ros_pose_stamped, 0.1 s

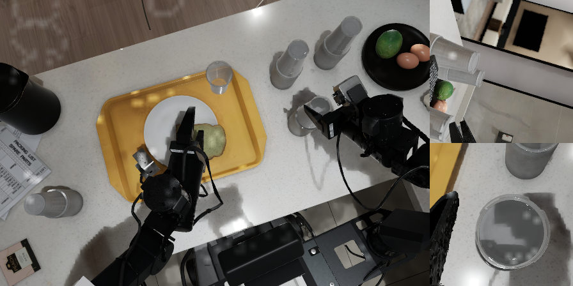R 334 -270 196, 77 9 -63, 11 -99 0, 74. L 382 5 267, 81 -53 -26, 30 1 95, 90. Camera 239 30 865, 16 -7 -99, -40 -92 0
right_pose: {position: {x: 0.3342, y: -0.2704, z: 0.1955}, orientation: {x: -0.901, y: -0.049, z: -0.431, w: 0.025}}
right_gripper: {position: 0.0735}
left_pose: {position: {x: 0.3823, y: 0.0047, z: 0.2672}, orientation: {x: 0.661, y: 0.437, z: 0.244, w: 0.559}}
left_gripper: {position: 0.0902}

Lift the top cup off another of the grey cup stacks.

right_pose: {position: {x: 0.3324, y: -0.2689, z: 0.1670}, orientation: {x: -0.903, y: -0.055, z: -0.425, w: 0.023}}
right_gripper: {position: 0.0679}
left_pose: {position: {x: 0.3822, y: 0.0047, z: 0.2670}, orientation: {x: 0.661, y: 0.437, z: 0.244, w: 0.559}}
left_gripper: {position: 0.0913}
